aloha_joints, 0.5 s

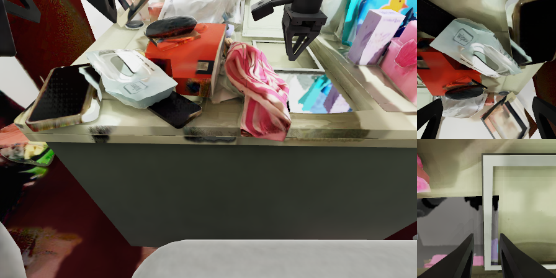R joints -103 31 -80 -72 20 36 -84, 552 -139 27, 0 -1 -100, 100 -8 0, 26. L joints -82 111 -30 -136 -9 -62 -58, 334 217 168, 57 0 -82, 0 100 0, 89. Torso joints 240. Base. Camera 64 59 236, 70 0 -72, 0 -100 0
[-1.426, 1.935, -0.517, -2.378, -0.149, -1.075, -1.008, 0.99, -1.797, 0.539, -1.404, -1.262, 0.352, 0.636, -1.473, 0.28, 0.240, 0.000, 0.000, 0.000]

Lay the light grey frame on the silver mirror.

[-1.426, 1.935, -0.517, -2.378, -0.149, -1.075, -1.008, 0.99, -1.777, 0.532, -1.403, -1.267, 0.358, 0.641, -1.434, 0.28, 0.240, 0.000, 0.000, 0.000]
